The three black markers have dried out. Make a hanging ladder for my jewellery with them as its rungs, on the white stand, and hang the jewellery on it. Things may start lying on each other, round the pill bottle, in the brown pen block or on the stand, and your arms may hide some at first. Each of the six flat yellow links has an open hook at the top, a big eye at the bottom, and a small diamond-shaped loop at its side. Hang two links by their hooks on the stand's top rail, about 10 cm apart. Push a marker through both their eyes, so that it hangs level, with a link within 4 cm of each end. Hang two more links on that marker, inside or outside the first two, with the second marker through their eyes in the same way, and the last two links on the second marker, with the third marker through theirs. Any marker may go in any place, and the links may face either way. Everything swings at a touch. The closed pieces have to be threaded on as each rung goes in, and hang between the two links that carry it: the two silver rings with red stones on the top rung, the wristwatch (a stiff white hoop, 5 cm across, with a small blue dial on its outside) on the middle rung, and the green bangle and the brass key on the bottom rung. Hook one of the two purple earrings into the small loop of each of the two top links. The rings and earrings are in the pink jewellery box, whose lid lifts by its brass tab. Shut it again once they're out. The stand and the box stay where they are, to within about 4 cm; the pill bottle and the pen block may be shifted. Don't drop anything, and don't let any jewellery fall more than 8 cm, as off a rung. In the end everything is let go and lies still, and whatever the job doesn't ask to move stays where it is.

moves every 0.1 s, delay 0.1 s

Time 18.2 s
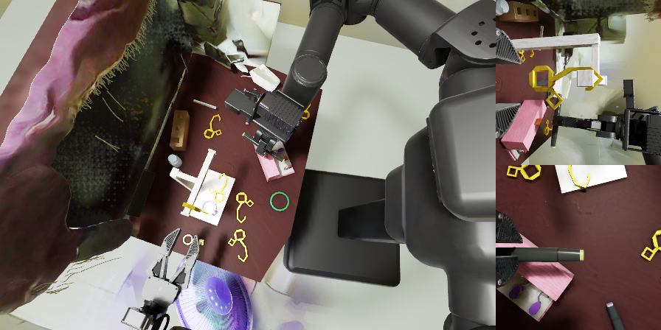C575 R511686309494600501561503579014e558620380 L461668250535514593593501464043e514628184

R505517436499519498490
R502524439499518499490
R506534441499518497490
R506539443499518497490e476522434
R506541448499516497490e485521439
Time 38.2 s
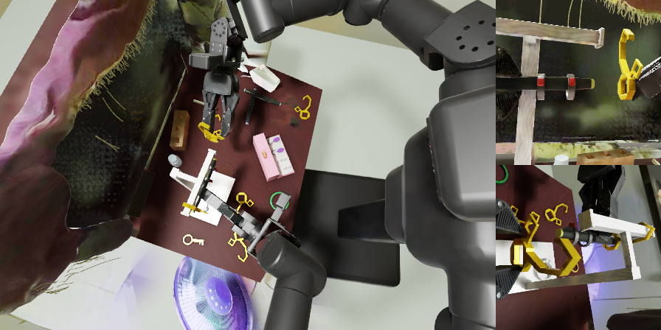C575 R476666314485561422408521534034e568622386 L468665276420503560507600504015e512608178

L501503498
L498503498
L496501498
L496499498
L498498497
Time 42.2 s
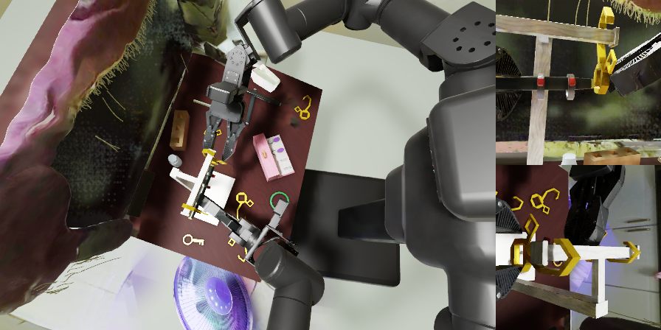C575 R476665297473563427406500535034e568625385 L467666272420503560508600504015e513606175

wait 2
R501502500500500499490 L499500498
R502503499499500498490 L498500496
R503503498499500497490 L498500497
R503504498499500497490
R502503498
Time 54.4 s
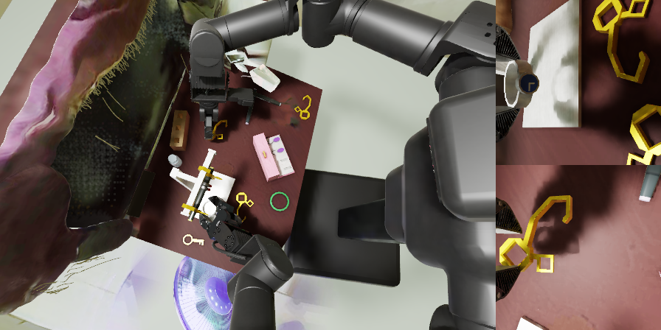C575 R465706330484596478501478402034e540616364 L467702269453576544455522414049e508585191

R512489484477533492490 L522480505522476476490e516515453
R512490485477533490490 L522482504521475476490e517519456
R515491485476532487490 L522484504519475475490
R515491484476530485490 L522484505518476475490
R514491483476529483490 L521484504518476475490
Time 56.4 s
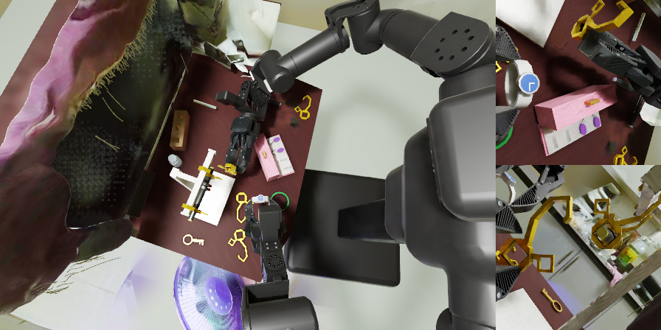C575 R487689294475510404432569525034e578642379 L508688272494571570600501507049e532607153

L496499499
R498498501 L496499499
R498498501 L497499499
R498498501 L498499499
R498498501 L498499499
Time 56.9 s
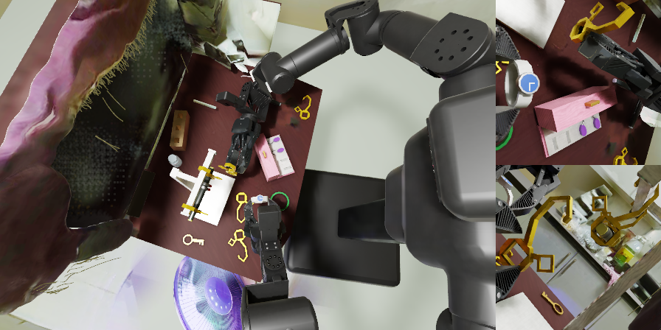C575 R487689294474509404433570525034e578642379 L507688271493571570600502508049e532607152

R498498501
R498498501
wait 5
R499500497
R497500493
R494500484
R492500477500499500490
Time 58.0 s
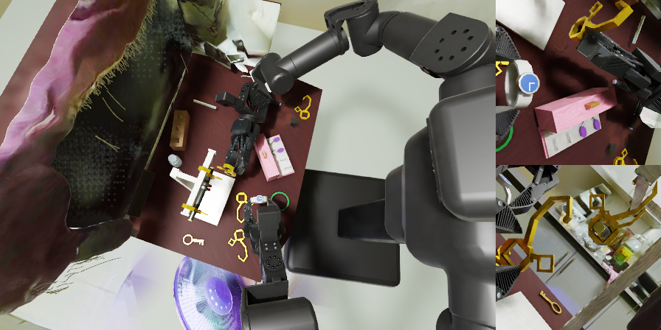C575 R486689292474509404433570525034e577643378 L507688271493571570600502508049e532607152

R491500474
R490499474
R491494480
R492490486
R492485494
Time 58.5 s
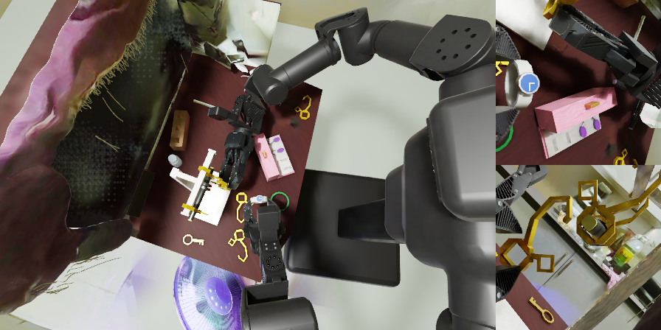C575 R482688281474510404433570525034e572646374 L507688271493571570600502508049e532607152

R493480499
R490484503
R488489505
R487494505
R486496505
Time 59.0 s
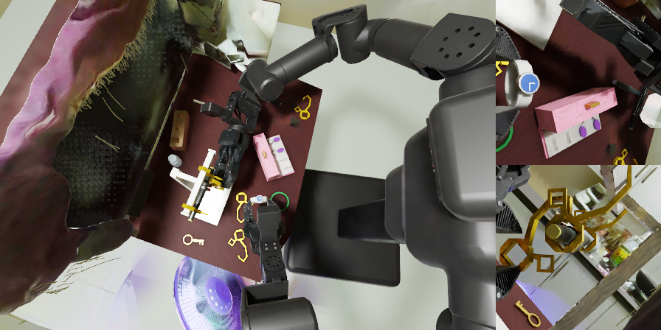C575 R478681281475510404433570525034e569644374 L507688271493571570600502508049e532607152

R491499504
R493500503
R494502502
R494504501
R497506500
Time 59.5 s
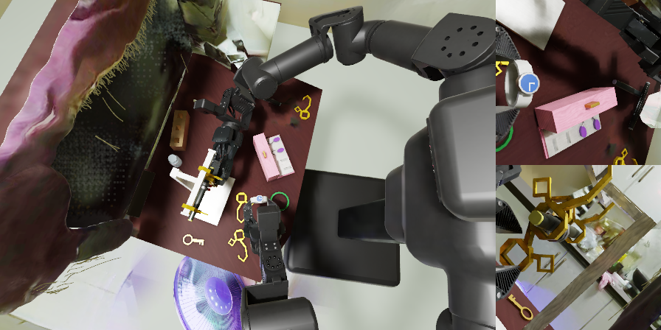C575 R473681283474510404433570525034e566644372 L507688271493571570600502508049e532607152

R498507500
R499507500
R499505500
R500504500
R500504499
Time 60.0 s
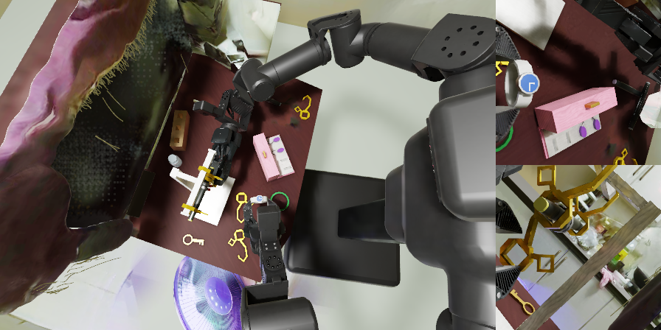C575 R472684283474510404433570525034e565644371 L507688271493571570600502508049e532607152

R500503499
R501502499
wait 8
R500500500500499500514
R500500500500499500509
R499499500500500500508
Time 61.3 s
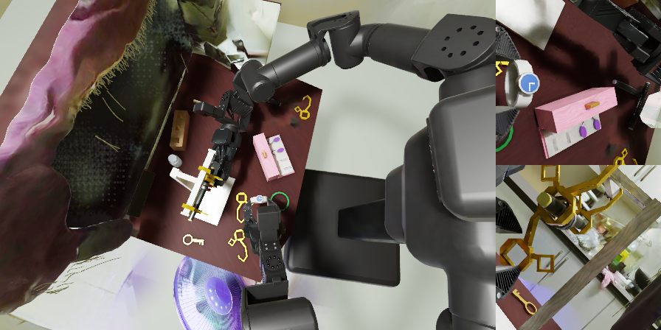C575 R473685283475509404433570524038e565645371 L507688271493571570600502508049e532607152

hold
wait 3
R500499502
R501499504
R505500513
R509499519
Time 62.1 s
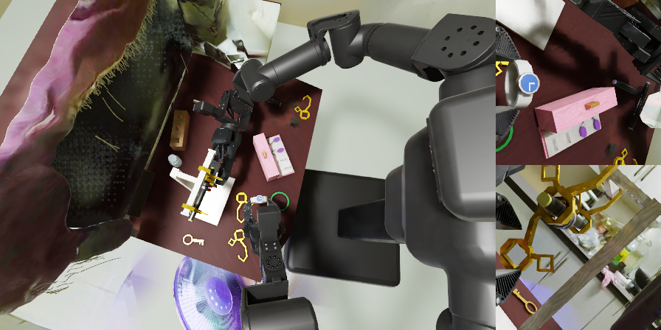C575 R473685284475509404433570524042e566644371 L507688271493571570600502508049e532607152

R513500526
R516499528
R513500523
R508500515
R504499506
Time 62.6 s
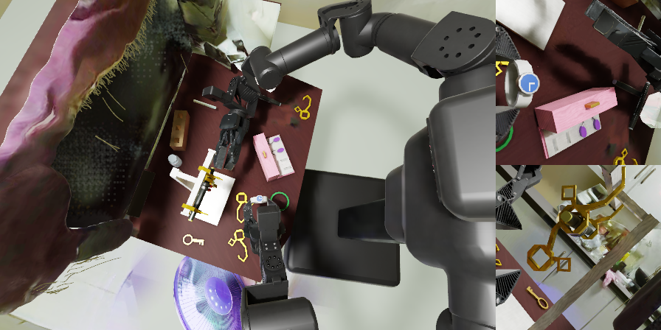C575 R479684295475510404433570524042e572641377 L507688271493571570600502508049e532607152

R501499503
hold
hold
R505499508504501498500
R509499516508503495500
R518498534517507490500
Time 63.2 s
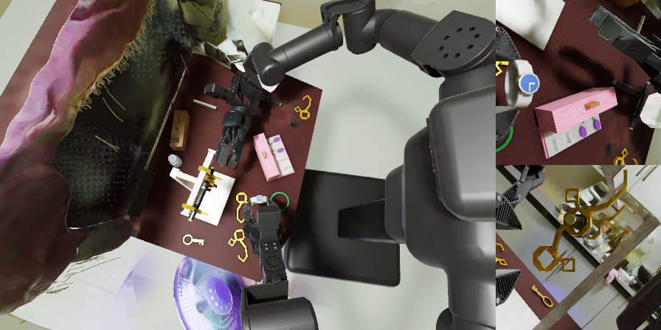C575 R481684298474514404435571528042e575638380 L507688271493571570600502508049e532607152

R526498547523510486500
R531497556527513485500
R532499557528515486500
R534502557527517487496
R533506557526519489500
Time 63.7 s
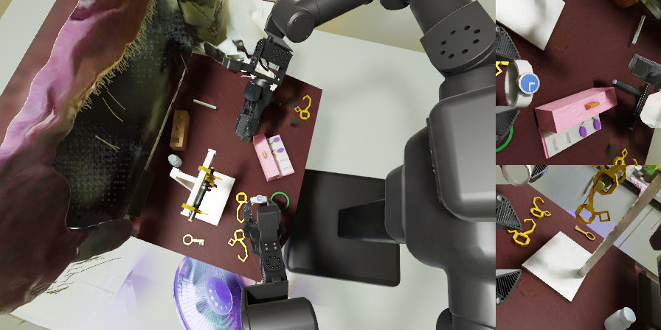C575 R494686323463559428465563570042e590616393 L507688271493571570600502508049e532607152

R534513556526520491495
R534516555525521492500
R536521552524522494500
R536524551523523496500
R537527546521522497500
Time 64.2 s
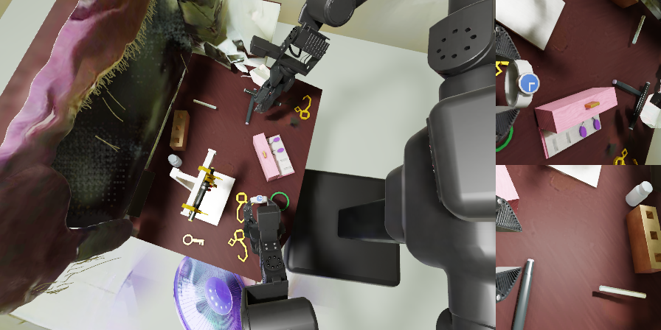C575 R508692354453586481506525597037e604597396 L507688271493571570600502508049e532607152

R534528543519520499500
R526522528513514500500e499497500
R520516516508509499500e497500500
R511508507504503499500
R504504501
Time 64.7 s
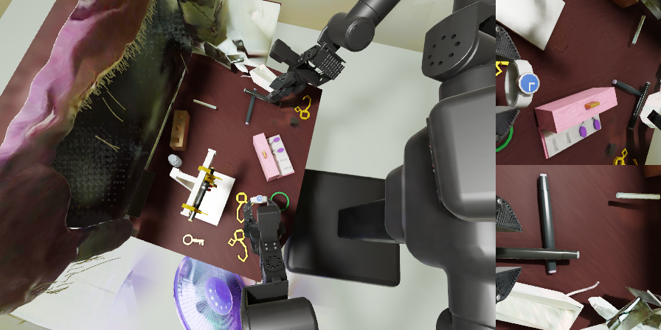C575 R519701371452586517533500595037e607593396 L507688271493571570600502508049e532607152

hold
hold
hold
R500504500
R499507501500501500500
R498515500
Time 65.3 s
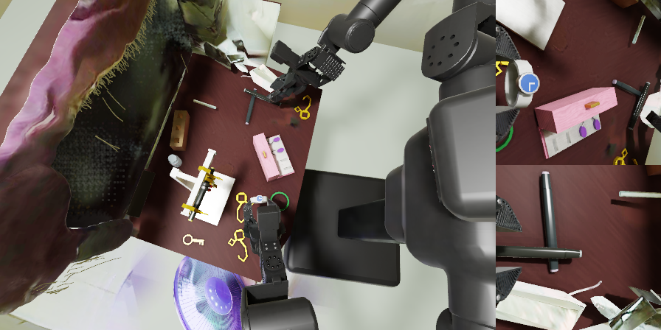C575 R520703371452586517533500595037e606595396 L507688271493571570600502508049e532607152

R496521501500502499500
R496524501
R495522501
R497518502
R498515501
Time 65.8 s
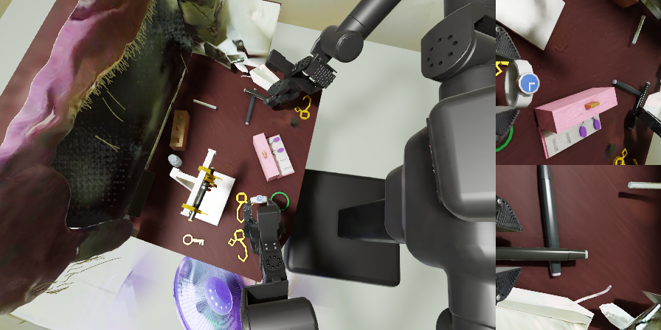C575 R517712371453587517534500594037e604604396 L507688271493571570600502508049e532607152

R499510501
R499507500
R500504500500501500462
R500502499500501500462
R501501500500500500473
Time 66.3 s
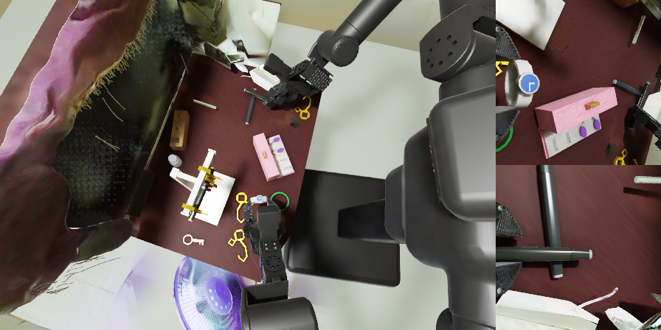C575 R517716371453587518535500594021e603607396 L507688271493571570600502508049e532607152

R500500500500500500487
R501500500500500500486
R501500500500500500486
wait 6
R500496500
R500491500
R498480495501495500490
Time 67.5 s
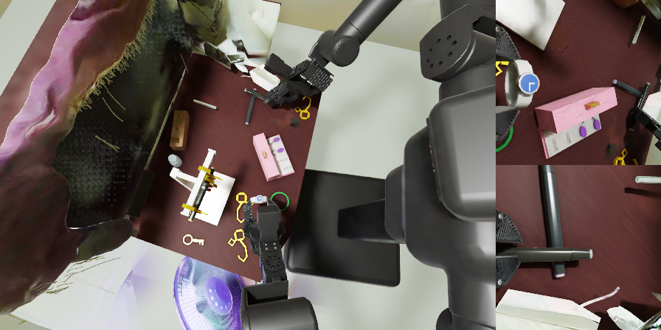C575 R517715371454587517535500594014e603606396 L507688271493571570600502508049e532607152

R495471491502491501490
R491468478505480503490
R489470468507470504490
R489472460509465506490
R488472460510464507490
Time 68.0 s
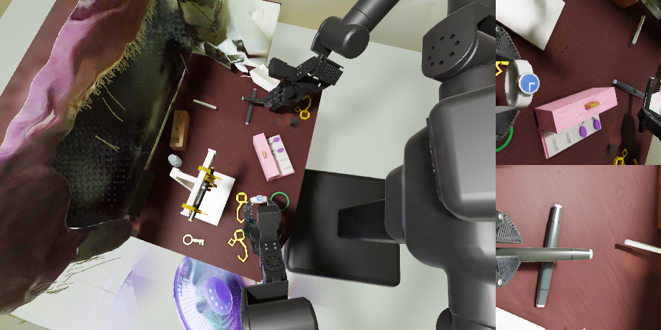C575 R515702358445583505494490599014e605599396 L507688271493571570600502508049e532607152

R490476457511464508490
R488476459513465511490
R491480457513467512490
R491482457512468513490
R493487457513470514490
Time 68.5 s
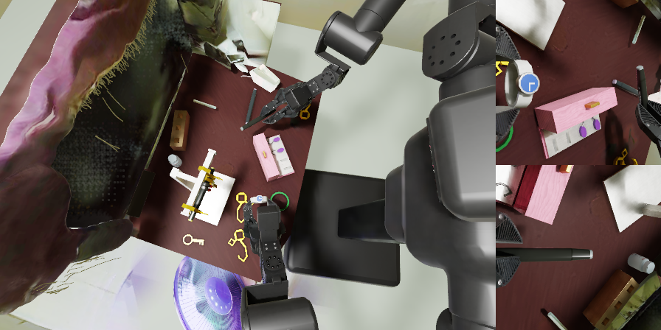C575 R510692339434574487445465576014e604598396 L507688271493571570600502508049e532607152

R494490459514472515490
R496493458513474514490
R496495461513475515490
R496497463512478515490
R498500466512481514490
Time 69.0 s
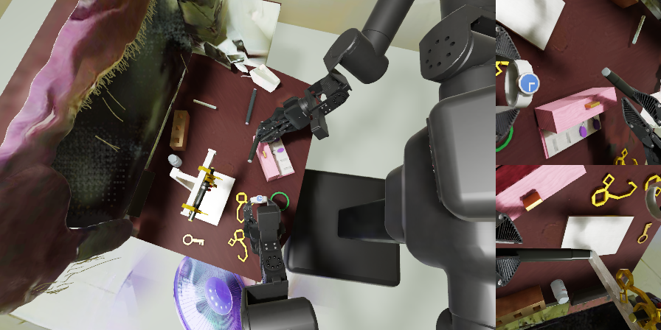C575 R506686319426559469433432530014e603608396 L507688271493571570600502508049e532607152

R497500469512483515490
R497501471512484515490
R498503479508489510490
R499503486505493506490e503517495
R498501494503497504490e503510497
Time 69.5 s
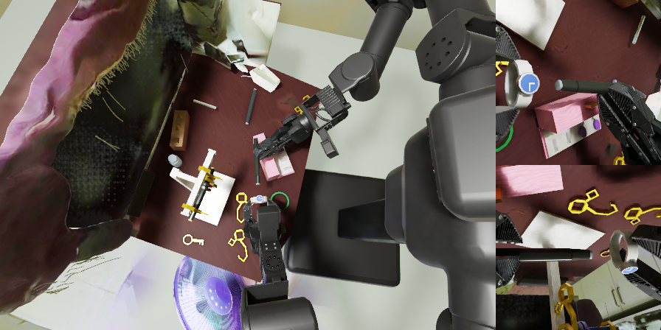C575 R504685305423548458448415498014e602619393 L507688271493571570600502508049e532607152

hold
R498500501
R497498501
R498498501
R498499501
R498499501
R498499501
R498499501
R498499501
R498499501
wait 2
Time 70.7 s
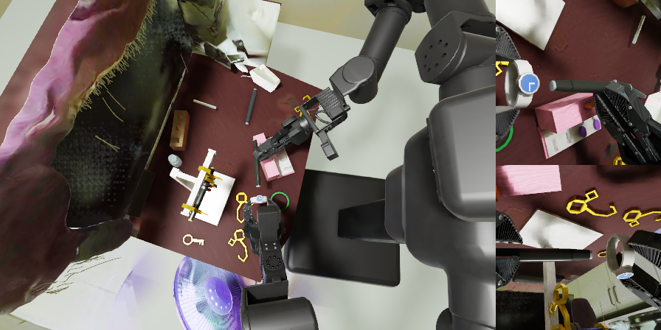C575 R504685304422547458450414496014e603622393 L507688271493571570600502508049e531607153

hold
L500500504
L500501507
L500501515
L500501521501500500490
L500500527
L499501528
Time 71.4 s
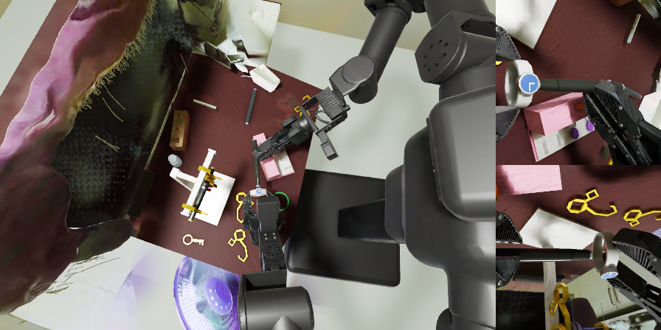C575 R504685304422547458450413496014e603622393 L506688278493571570600502508049e527608157

L499500528
L499500525
L499500519
L499501515
L499501513
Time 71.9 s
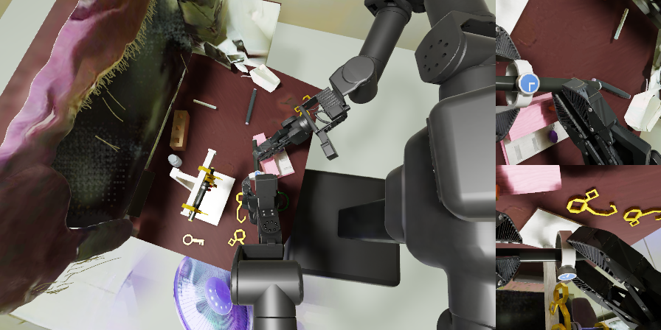C575 R504685304422547458450413496014e603622393 L505688289493571571600502508049e518610167

L500501512e495508510
L500501509e497508507
L500501509
L500500506
L500502505
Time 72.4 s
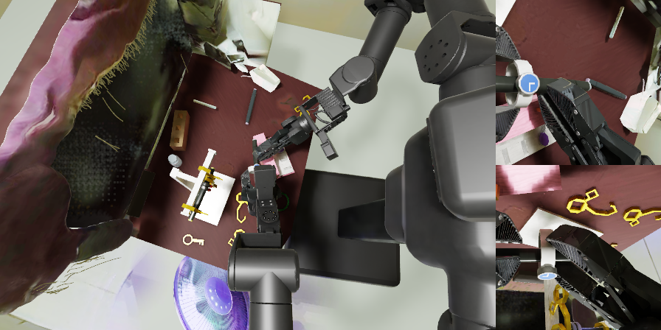C575 R504685304422547458450413496014e603622393 L505688294493571571600502508049e516612171

L500504505
L500504505
L500503503
L500502501
hold
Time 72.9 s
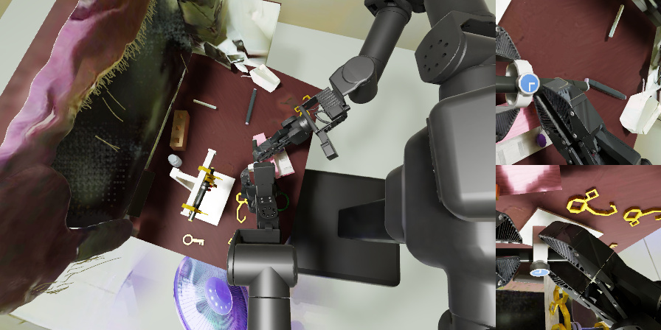C575 R504685304422547458450413496014e603622393 L505689296493571570600502508049e515613173

hold
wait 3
L500501500500500500517
L500501500500500500517
L500500500500500500516
L500500500500501500507
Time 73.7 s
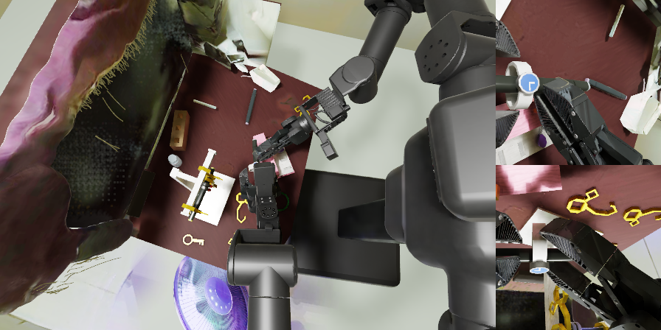C575 R504685304422547458450413496014e603622393 L505690296493571570600502508060e515613173

hold
hold
hold
hold
L501499497
L501500494
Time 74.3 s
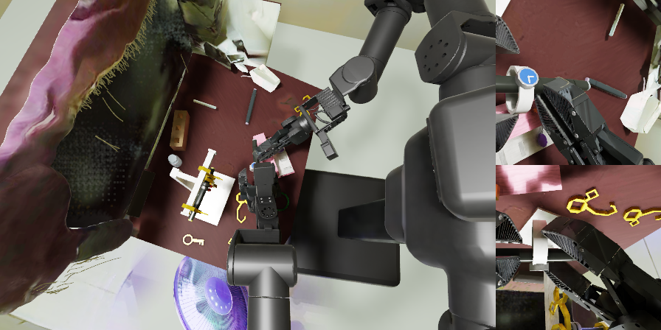C575 R504685304422547458450413496014e603622393 L505690296493571571600502507064e516613172

L502500481
L503500471
L503501461500498499500
L504500457500498498500
L501500462500492491500
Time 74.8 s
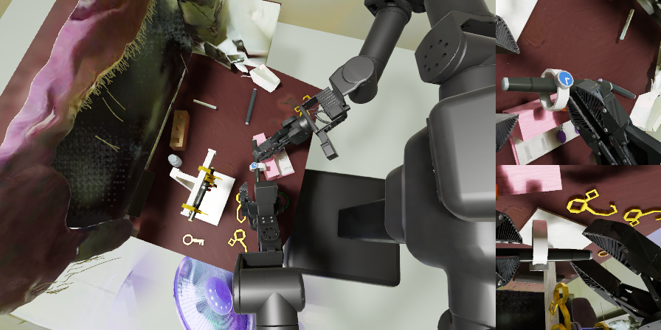C575 R504685304422547458450413496014e603622393 L506690283493571571600501508064e522612162

L497499470500486486500
L494499478501480481500
L490500482500477478500e512504490
L490501485500477478500
L491501487500477479500
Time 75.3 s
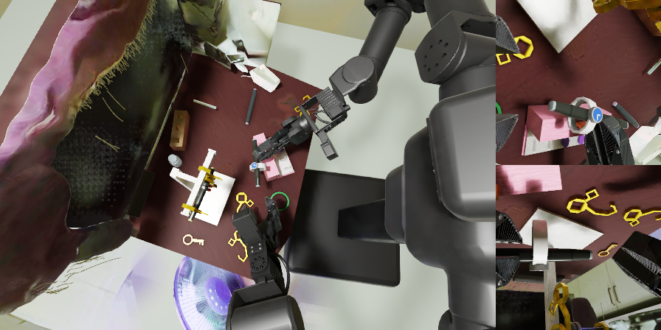C575 R504685304422547458450413496014e603622393 L504690270495572569588471537064e531611153

L492502487500477478495
L492501489500477478495
L491502490500476478494
L492503491500475477500
L492505492500473475495
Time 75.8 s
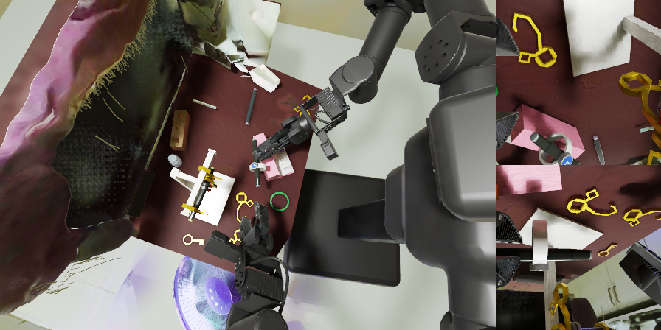C575 R504685304422547458450413496014e603622393 L501690265496574568547442566060e534612151

L493506494499472474500
L494509496499471473500
L495509499499471473500
L497510502499472474495
L498509505499473475500e501516503
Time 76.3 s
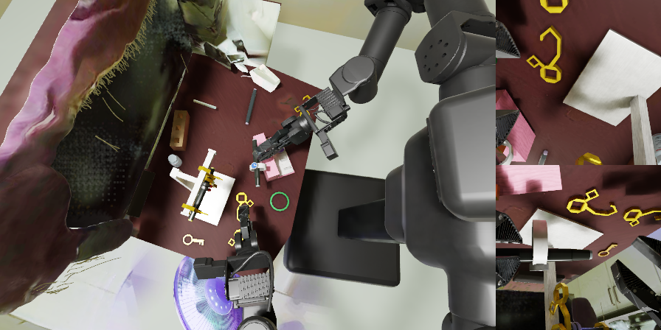C575 R504685304422547458450413496014e603622393 L496693263496576565477436573056e535615151

L500508507499477478495e501518504
L501507508500480482500
L501506510500480482500
L501507511500479481500
L501510515501473476500e526572525
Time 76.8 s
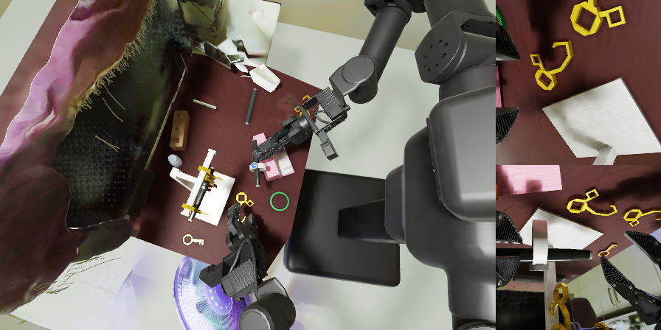C575 R504685304422547458450413496014e603622393 L494697266498579562430454555051e537627155

L501511517501470474500
L501511519501470474494
L500510520500471476494
L500507515500479482495
L501504511500487488500
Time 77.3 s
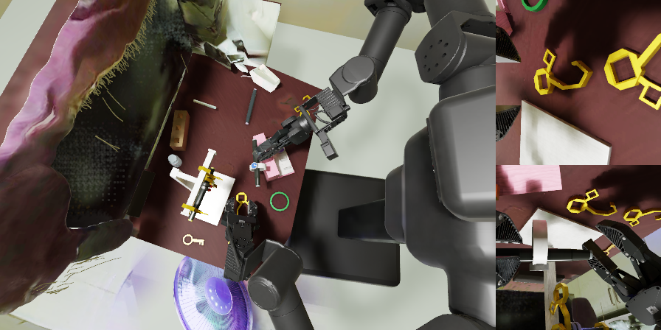C575 R504685304422547458450413496014e603622393 L493703274500580560401492511047e543654172

L499502504500494495500e506514516
L501500502e507509508
L502501500
hold
hold
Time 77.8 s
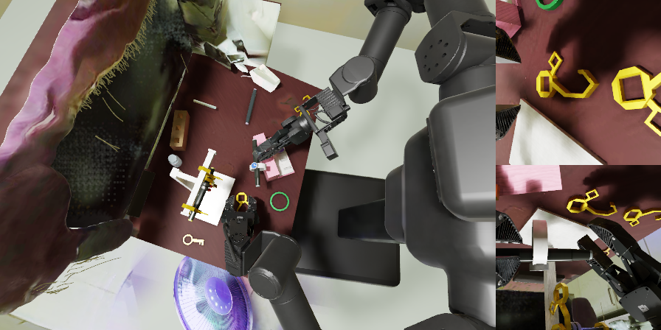C575 R504685304422547458450413496014e603622393 L493704276500580560400499502046e545659178

hold
L501503501
L500506502
L500513504
L499519506e515516515
L501521506e519518518
L504521507
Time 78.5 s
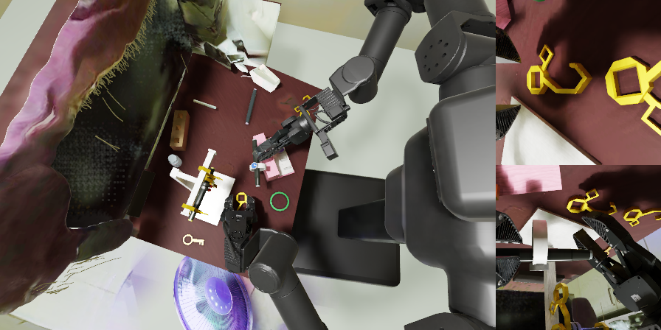C575 R504685304422547458450413496014e603622393 L493711278500580560400498503046e548662182

L501517504
L499513503e511509511
L500509503e512510512
L503506503
L501503500501500500460
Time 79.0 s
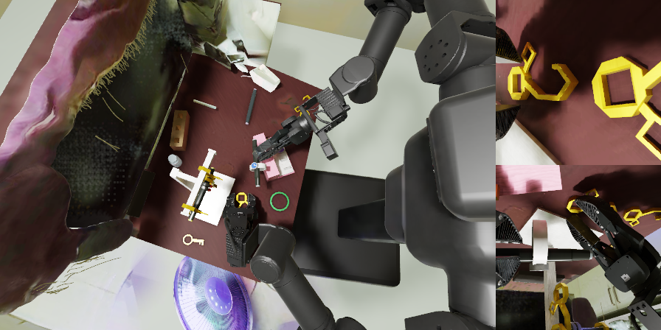C575 R504685304422547458450413496014e603622393 L493716279501580560400499503046e553666187

L500501500501500500460
L499500500500500500464
L499501499499500500466
L500501499500500500466
L500500500500500500466
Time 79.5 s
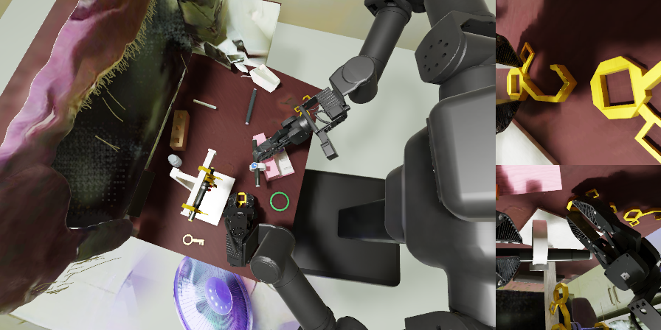C575 R504685304422547458450413496014e603622393 L493717280501579561400499503035e553667187

hold
hold
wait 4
L500495499
L500490499
L497481498500504503490
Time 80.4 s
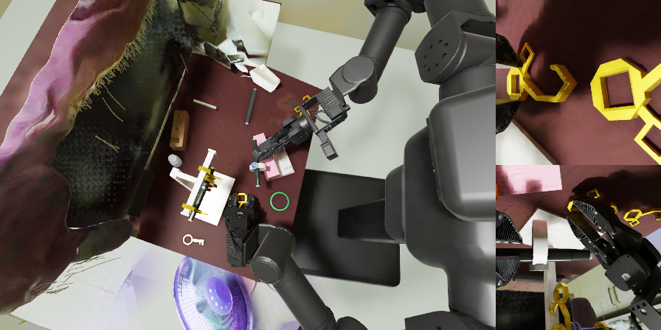C575 R504685304422547458450413496014e603622393 L493716279501579561400499503035e553666186

L494474496501509506490
L488475490502519513490e493489481
L485479485503526518490e494486475
L482485479503528520490
L482486479504528520490
